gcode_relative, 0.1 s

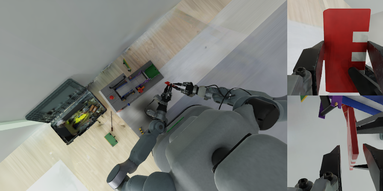R 248 -173 257, 80 51 -31, -46 86 24, 24. L 269 -148 260, 47 -86 -22, -22 -36 91, 39. Camera 294 68 1283, 4 -4 -100, -68 -74 0

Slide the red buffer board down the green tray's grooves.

T1 G91 G1 X-0.1 Y-0.9 Z0.1 A0.0 B0.0 C0.0 S21.4
T2 G91 G1 X0.0 Y0.0 Z0.0 A0.0 B0.0 C0.0 S0.0
